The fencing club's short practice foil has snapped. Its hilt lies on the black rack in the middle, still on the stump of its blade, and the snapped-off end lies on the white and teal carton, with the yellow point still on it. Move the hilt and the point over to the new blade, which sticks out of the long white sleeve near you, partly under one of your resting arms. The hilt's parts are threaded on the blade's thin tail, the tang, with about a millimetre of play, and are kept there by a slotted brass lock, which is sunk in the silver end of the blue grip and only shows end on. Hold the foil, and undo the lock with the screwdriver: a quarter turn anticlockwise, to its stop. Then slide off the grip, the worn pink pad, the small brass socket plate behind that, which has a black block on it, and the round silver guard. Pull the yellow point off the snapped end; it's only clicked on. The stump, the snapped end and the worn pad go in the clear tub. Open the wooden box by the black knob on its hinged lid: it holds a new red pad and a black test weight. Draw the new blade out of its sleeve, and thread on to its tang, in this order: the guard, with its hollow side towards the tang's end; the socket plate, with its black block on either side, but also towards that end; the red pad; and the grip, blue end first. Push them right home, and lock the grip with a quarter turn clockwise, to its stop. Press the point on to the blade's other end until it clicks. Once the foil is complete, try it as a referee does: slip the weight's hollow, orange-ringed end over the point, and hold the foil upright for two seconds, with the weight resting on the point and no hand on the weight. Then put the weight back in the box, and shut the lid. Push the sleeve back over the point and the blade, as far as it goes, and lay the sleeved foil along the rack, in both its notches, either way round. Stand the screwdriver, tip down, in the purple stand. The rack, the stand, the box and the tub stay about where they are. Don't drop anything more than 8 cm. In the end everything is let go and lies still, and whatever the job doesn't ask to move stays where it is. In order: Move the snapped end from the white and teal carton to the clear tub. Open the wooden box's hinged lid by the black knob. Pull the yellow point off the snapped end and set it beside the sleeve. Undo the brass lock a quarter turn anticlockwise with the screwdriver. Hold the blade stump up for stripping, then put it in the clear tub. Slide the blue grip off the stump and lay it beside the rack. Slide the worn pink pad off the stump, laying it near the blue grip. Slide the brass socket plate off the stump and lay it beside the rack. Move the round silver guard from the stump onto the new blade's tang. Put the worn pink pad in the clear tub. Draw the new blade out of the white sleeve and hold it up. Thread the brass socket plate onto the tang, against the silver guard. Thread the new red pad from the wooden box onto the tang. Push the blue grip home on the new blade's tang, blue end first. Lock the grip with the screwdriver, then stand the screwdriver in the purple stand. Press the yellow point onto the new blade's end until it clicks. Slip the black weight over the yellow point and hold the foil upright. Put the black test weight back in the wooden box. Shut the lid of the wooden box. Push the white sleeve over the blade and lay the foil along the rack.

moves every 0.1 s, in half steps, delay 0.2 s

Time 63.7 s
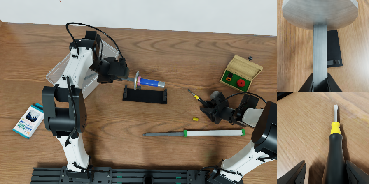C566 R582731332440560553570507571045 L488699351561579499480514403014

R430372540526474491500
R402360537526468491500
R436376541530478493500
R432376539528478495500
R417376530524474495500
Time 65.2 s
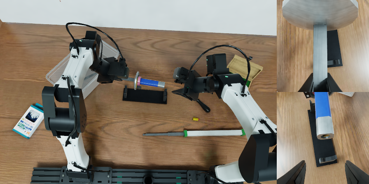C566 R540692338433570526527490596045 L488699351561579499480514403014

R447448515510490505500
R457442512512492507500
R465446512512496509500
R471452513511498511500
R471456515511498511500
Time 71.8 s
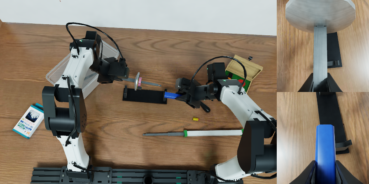C566 R547708333433571519522495597023 L488699351561579499480513403014

R464534470501490516490
R464550462495492516490
R468534468495494516490
R475532475495496514490
R477528485499496514490
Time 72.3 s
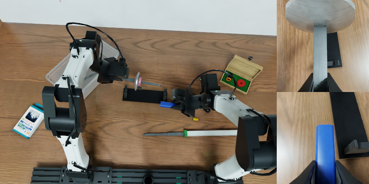C566 R543720326430570515518497598023 L488699351561579499480514403014

R479520489499496514490
R481518489499496514490
R482512497503496514490
R482514497503496514490
R482510495501496512490
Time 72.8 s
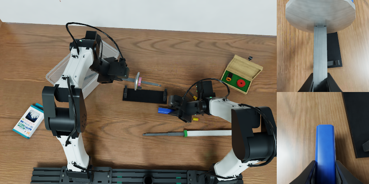C566 R542729324429570513518499598023 L488699351561579499480514403014

R482504497503496512490
R484498499503496512490
R488504497500496510490
R490508495500498508490
R492514494500498506490
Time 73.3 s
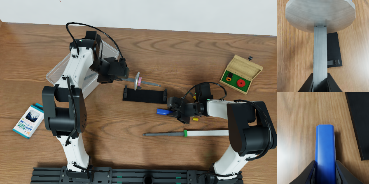C566 R540733324427568513517499599023 L488699351561579499480514403014

R496516494
R496516492
R498516492
R500518490
R500518490
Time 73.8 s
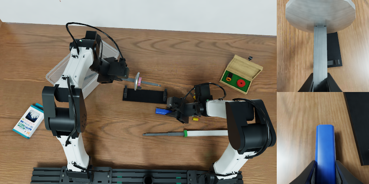C566 R539733324425565514517499599023 L488699351561579499480514403014

R500518490
R500518490
R500518490
R502518490
R502518490
R502518490
R500518490
R500518490
R502518490
R500518490498500498520
R500518490498500498520
R500510492498498498514
R502506498
R502506498
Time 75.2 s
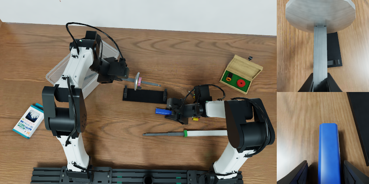C566 R539734323424564513516500599041 L488699351561579499480514403014

R502504500
R500478510504500498500 L500500500512500497490
R499448522510500500500 L500498502524500495490
R499444526512500499500 L500500492520500495490
R502418534516502501514 L501500480518502493490
R502390540518502503514 L503504484520502491490
R500368548520502507507 L505506482521502489490
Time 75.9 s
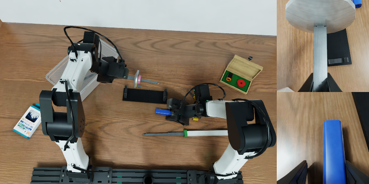C566 R540734321427567510517504599046 L487698354562578509481526405014

R501360562522502509500 L507504480521502487490
R503362564521502511500 L507502480521502487490
R505366562519502511500 L507502480521502487490
R503364568517502511500 L507502480523504487490
R501362570515502511500 L507504478525504485490
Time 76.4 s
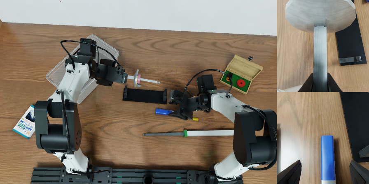C566 R541719324429570508518508598056 L487698355565572525482547413014

R499376566515500511500 L507506478519504487490
R489384561513500511500 L509508476517502487490
R479390555507500512500 L509508480521502487490
R471390554505500512500 L507508478521502487490
R461388554503502512500 L505510476517502487490
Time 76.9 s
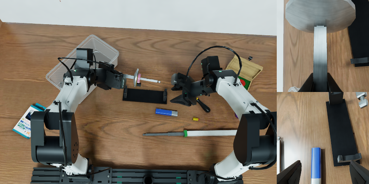C566 R541702333429570507519510598056 L487696356569560540485566427014

R451390553499502512500 L505510478517502487490
R450394551497504510500 L505510480517502487490
R436414543495506510500 L505514478515500485490
R422432538495506510500 L505520478515500485490
R419446528491506510500 L505524476511500485490
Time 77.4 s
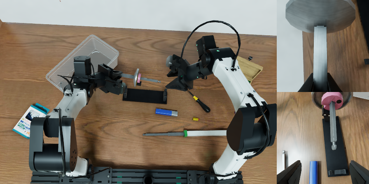C566 R534688343429570502519516597056 L488695356573546551487582444014

R431468515491508510500 L505526476509500488490
R446480509493508510500 L503526478505500488490
R456484504497506510500 L501530480502500490490
R464488500495504510500 L501536482498498490490
R472492497494504508500 L501542484494498490490
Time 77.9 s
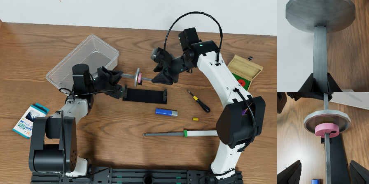C566 R521687346429570500521522595056 L488693356576530558492593463014

R476492497494502508500 L501540484494498490490
R478490497498502508500 L499536484496498492490
R478488499500500510500 L497532484496498492490
R478486497500500510500 L497532484496496492490
R480484497500500510500 L497532484498496492490
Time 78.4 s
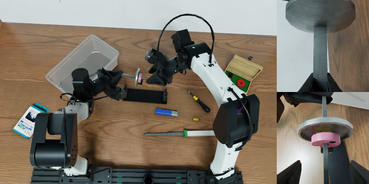C566 R516690346429570499523524594056 L489692356577521560495596473014

R480486497500500510500 L499534486496496492490
R484484497500500510500 L497538486488496495490
R488480497500500510500 L497538488484496495490
R492478498500500510500 L497536488484496495490
R492476498500500510500 L497536488486496497490
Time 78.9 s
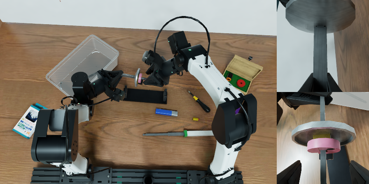C566 R514691346429570499523524594056 L489691355578514561497598481014

R492474498500498510500 L495536488486496497490
R492474498502498510500 L496536490486494497490
R492476498502498510500 L496528492488496497490
R494476498502498508500 L496514498492496498490
R496478498500498506500 L496506502
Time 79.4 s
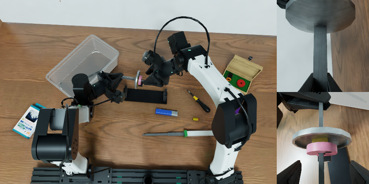C566 R513691346428570499523525594056 L489694354578516560498597477014

R498482498 L496502502
R498482500 L496502502
R500484502
R500486504
R500486504
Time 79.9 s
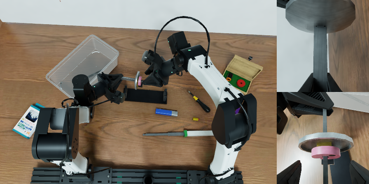C566 R513690346427568498522527594056 L489695354578517560499597474014

R500488504
R502494502
R502494502
R502496502
R502496502
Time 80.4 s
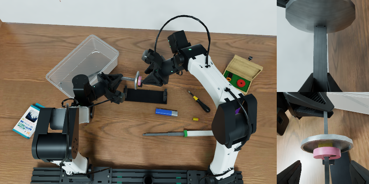C566 R512689346426568498522526594056 L489696354577517561499596474014

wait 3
R494512500
R486526499
R480540497
R477560485494498498500
R479564479490498497500
R481564479490500497500
R487556483488502495500
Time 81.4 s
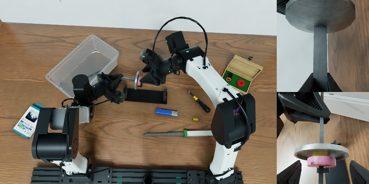C566 R509691348425566502520521596056 L489696354577517561499596474014

R495548482486502495500
R497542486488502495500
R499542488490500495500
R499542488490500495500
R499542488490500495500
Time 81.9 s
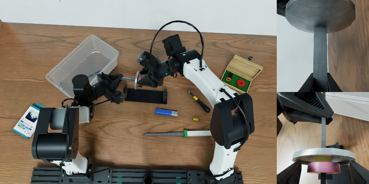C566 R507693347424565501520522595056 L488696354577517561499597474014

R500538490492500494500
R500530494494500494500
R500524498496500496469
R502516500498502498469
R502508500498500498485
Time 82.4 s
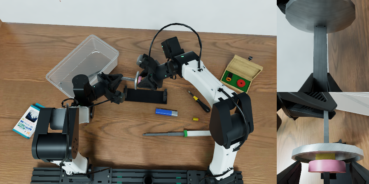C566 R507696345425566499520525595048 L488696354577517561499597474014

R502504500498500498487 L502496500
R502502500498500498487 L502496502
R502502502500500498487 L502494502
L502494502
L502494502
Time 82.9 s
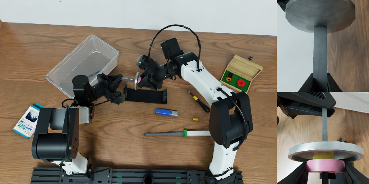C566 R507698345426567499521525595038 L488697354577518561498596473014

R524492503502502500490 L502494502
R546480502504504502490 L502496502
R566480495506502502490 L502494502
R584482490508502500490 L500494502
R591482487510502500490 L500494502
R591480487512500499490 L502496502
R587480486512498499490 L502496502
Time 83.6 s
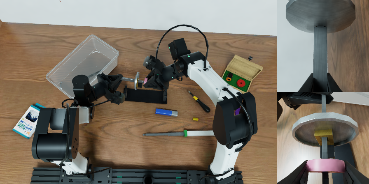C566 R515697344425567497522528593038 L488697354577518561498596474014

R585480484514498499490 L502496500
R579484478516496499490
R575486470516496497490
R542498450517496487490
R509502437521496479490
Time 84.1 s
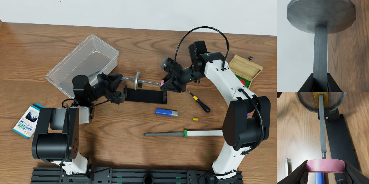C566 R532698340427568497524530592038 L488696354577518561499597474014

R489502430521496475490 L500504502
R473508433519498471490 L500490506494500504490
R469520439514504467490 L500478510488502507490
R474520453510508469490 L501464514494502506490
R472522461510510467490 L503464514492504508490
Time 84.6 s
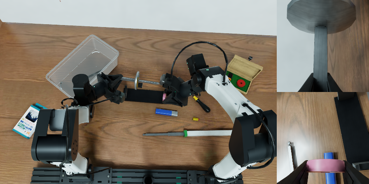C566 R532704327439579499523520595038 L488697353577521560499595467014

R466526468512512465490 L504484506479504511490
R469518472513512471490 L504494502481504511490
R461518486513514471490 L502494506487504511490
R452516504515514471490 L504500508483504511490
R444520511515512473490 L504506506481504511490
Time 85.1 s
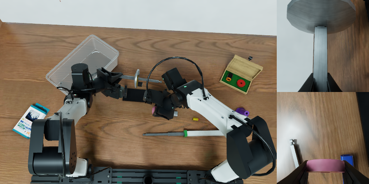C566 R524713318459591501526511596038 L488694354577534554496587450014

R449534523513512477490 L506506508475506511490
R457538530515514485490 L506508506467506514490
R475542525512512491490 L506512508467506514490
R491540514508508496490 L504516508471506511490
R498534506506506498490 L504518506474508509490
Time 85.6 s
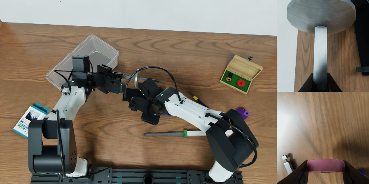C566 R515724316477597505529502596038 L488693353575550543491572431014

R504526498 L504518504482508507490
R504526494 L504518504482508507490
R500524498 L504518502478508507490
R500522498 L504518502478508507490
R500520496 L506518502482506505490
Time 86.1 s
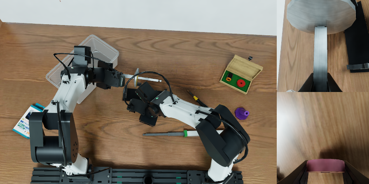C566 R515731317480598508531499595038 L488693353573561532488557419014

R500516496 L506518502486506505490
R504516494 L506524496482508503490
R506516492 L506530492476508503490
R505516490 L505532488472508503490
R505516490 L503530490476506503490
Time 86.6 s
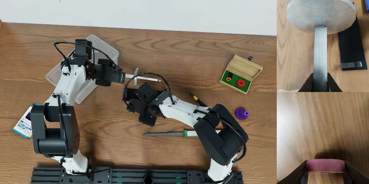C566 R514732318479597509532498595038 L487694353571567524486546412014

R505516490 L506524496486508503490
R507516490 L508520496492508500490
R507516490 L508518496494508500490
R507516490 L510518494494508498490
R507516490 L510518496494508498490
